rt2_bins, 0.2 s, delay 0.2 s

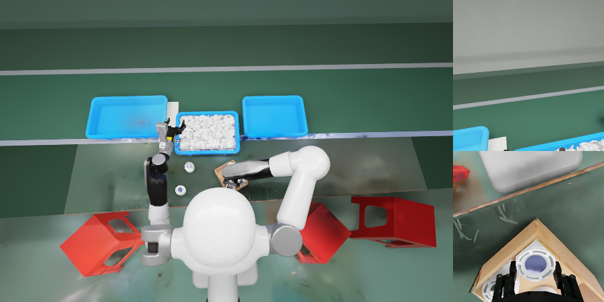R 269 -61 55, 0 0 -100, 28 96 0, 51. L 561 216 267, 95 -18 -27, -18 -98 0, 69. Camera 56 -20 1273, 32 -2 -95, -3 -100 1

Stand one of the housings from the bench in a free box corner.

0 124 126 130 129 129 120 216 128 128 128 128 128 128 0
